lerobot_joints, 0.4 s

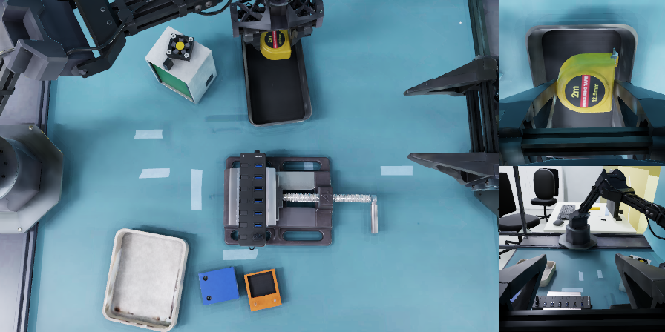R joints 0 -54 67 -1 -15 -1, 2 -181 322, 0 100 3, 100 0 3, 70. L joints 27 45 -37 -1 82 -69, 245 -22 73, -2 2 -100, 10 -99 -2, 54. Camera -152 4 806, 22 3 -98, 0 -100 -3
{"right_j1.pos": -0.4, "right_j2.pos": -54.0, "right_j3.pos": 67.4, "right_j4.pos": -0.8, "right_j5.pos": -14.8, "right_j6.pos": -0.9, "right_grip.pos": 99, "left_j1.pos": 26.9, "left_j2.pos": 45.2, "left_j3.pos": -37.4, "left_j4.pos": -1.0, "left_j5.pos": 81.9, "left_j6.pos": -69.2, "left_grip.pos": 77}

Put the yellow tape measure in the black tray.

{"right_j1.pos": -0.4, "right_j2.pos": -54.0, "right_j3.pos": 67.4, "right_j4.pos": -0.8, "right_j5.pos": -14.8, "right_j6.pos": -0.9, "right_grip.pos": 99, "left_j1.pos": 27.0, "left_j2.pos": 43.4, "left_j3.pos": -32.3, "left_j4.pos": -1.0, "left_j5.pos": 77.2, "left_j6.pos": -69.0, "left_grip.pos": 48}
